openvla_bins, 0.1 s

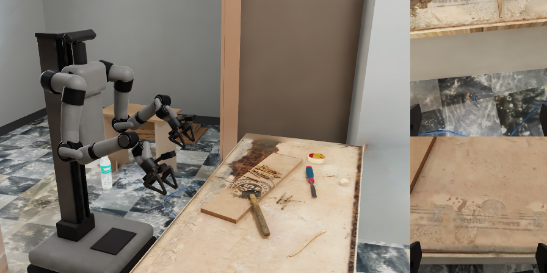R -130 192 1528, 66 73 -16, -36 13 -92, 89. L -80 30 1975, 55 83 2, -44 31 -84, 89. Base. Camera 835, 0 -94 -34

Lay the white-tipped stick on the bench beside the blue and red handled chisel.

128 128 128 128 128 128 252 128 128 128 128 128 128 253 132 127 128
